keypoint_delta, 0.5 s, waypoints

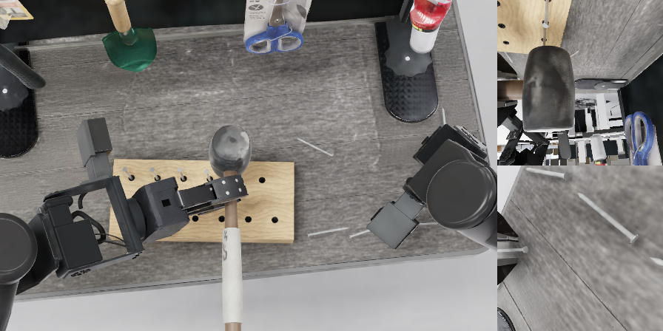R 292 1093 351, 33 88 33, -72 1 70, 19. L -23 988 272, 87 36 35, 37 -93 4, 21. Camera 1112, 0 96 30, 100 0 0

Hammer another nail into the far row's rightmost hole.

R501499499484501515511501489 L500490491492520499508480501
